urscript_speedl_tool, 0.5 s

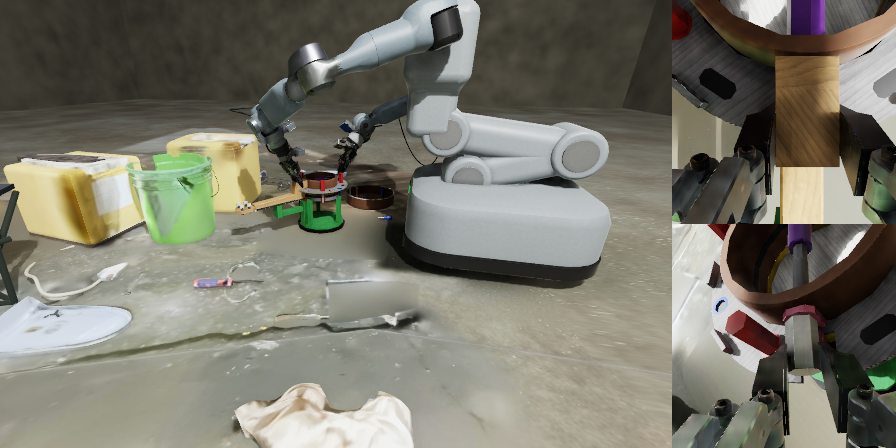R 17 393 1444, -36 63 -69, -55 45 70, 19. L -145 404 1322, 35 90 26, 60 0 -80, 30. Camera 603, 0 40 92, 100 0 0

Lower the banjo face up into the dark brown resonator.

speedl(in_tool([0.001, 0.005, 0.002, 0.50, 0.01, 0.52]), a=5) # right
rq_move(255) # right
speedl(in_tool([-0.001, 0.000, 0.000, 0.00, 0.00, 0.00]), a=5) # left
rq_move(255) # left
